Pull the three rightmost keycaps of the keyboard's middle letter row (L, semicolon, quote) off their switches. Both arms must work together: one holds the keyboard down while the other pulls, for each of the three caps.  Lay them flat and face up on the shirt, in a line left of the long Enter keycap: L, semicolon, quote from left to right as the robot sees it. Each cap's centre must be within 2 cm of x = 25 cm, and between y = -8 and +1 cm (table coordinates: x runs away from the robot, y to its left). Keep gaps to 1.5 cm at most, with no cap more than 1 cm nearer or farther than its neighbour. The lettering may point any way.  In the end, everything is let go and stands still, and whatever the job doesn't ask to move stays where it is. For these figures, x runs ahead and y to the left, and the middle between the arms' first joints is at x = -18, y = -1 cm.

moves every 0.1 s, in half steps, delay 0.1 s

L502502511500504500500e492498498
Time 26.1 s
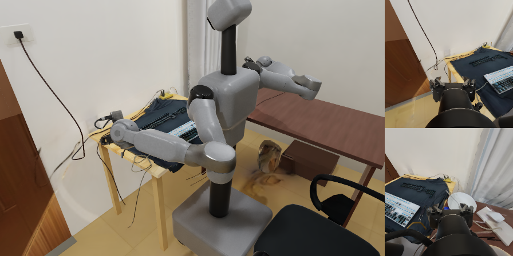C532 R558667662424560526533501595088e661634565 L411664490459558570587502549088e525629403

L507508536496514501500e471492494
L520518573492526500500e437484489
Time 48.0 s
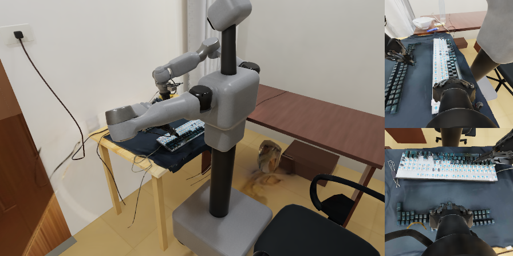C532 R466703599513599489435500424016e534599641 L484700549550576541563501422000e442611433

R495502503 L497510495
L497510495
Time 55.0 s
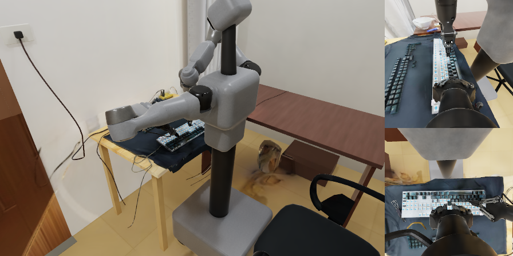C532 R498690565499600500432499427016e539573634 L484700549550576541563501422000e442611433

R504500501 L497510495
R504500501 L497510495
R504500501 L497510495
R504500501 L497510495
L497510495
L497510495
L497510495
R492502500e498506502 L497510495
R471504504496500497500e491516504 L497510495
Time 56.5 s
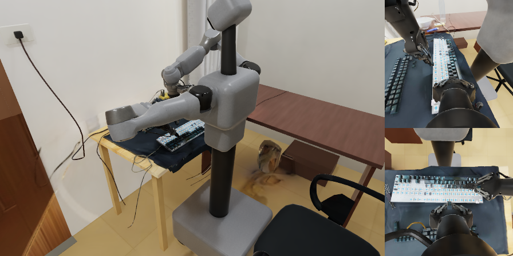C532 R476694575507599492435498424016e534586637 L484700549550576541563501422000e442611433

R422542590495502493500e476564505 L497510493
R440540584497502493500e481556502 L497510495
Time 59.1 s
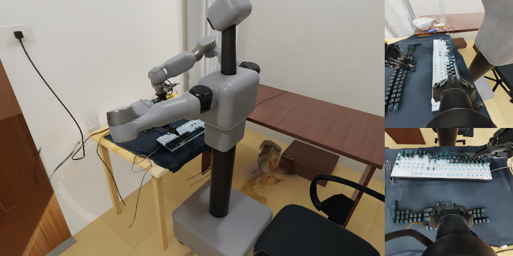C532 R461700595513598489435500424028e529594636 L483695547551577540563499422017e444610431

R499400504502500500540 L477422483502500502540
R498438502500500502540 L484452491502500502540
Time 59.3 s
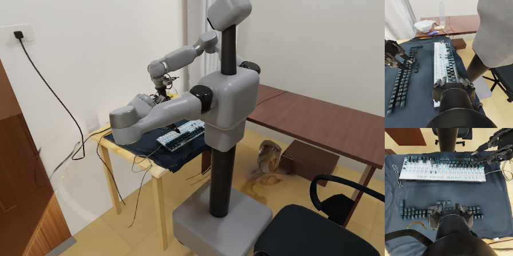C532 R461690595514598489435500424051e530588636 L482687545551577539563499422046e447610428

R497478504500500502528e505478495 L492482500504500503535
R502500502500500500516e501490496 L500498500502500500520
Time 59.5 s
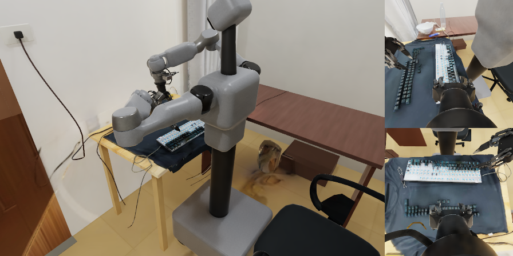C532 R461685595513599489435500424077e531584635 L480683545550577540563500422073e449610426

R500496500500500500507 L500500500500500500508
R498496498 L498500500
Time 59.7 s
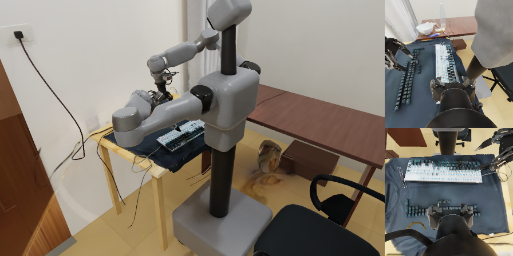C532 R461685596513599489435500424087e531584635 L480683545550577540563500422086e449610425

hold
hold
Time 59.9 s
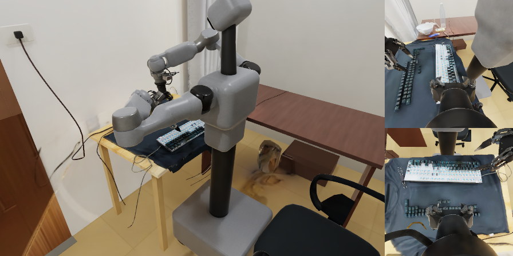C532 R461685596513599489435500424087e531584635 L480683545550577540563500422087e449610426

hold
hold
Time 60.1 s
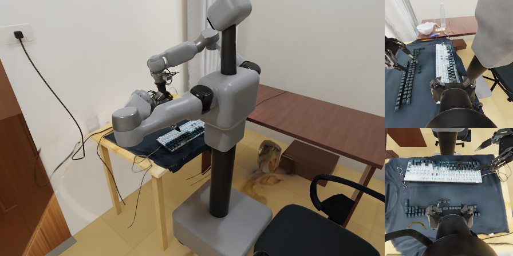C532 R461685596513599489435500424087e531584635 L480683545550577540563500422087e449610426

hold
hold
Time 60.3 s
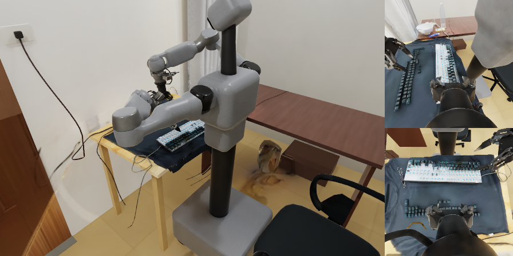C532 R461685595513599489435500424087e531584635 L480683545550577540563500422087e449610426

hold
hold
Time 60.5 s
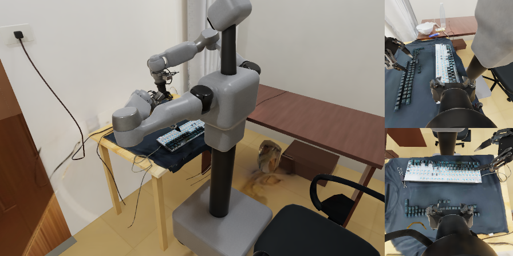C532 R461685595513599489435500424087e531583635 L480683545550577540563500422087e449610426

hold
hold
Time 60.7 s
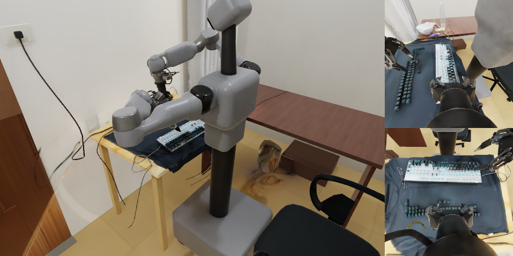C532 R461685595513599489435500424087e531583635 L480683545550577540563500422087e449610426

hold
hold
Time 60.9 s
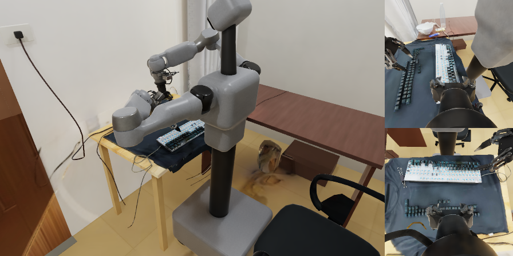C532 R461685595513599489435500424087e531583635 L480683545550577540563500422087e449610426

hold
hold
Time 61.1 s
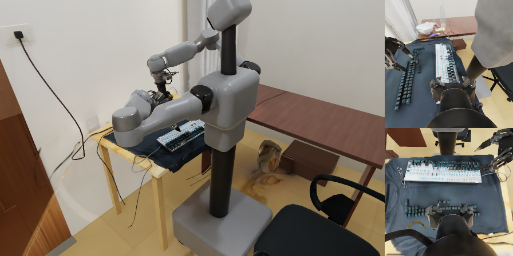C532 R461685595513599489435500424087e531583635 L480683545550577540563500422087e449610426

done
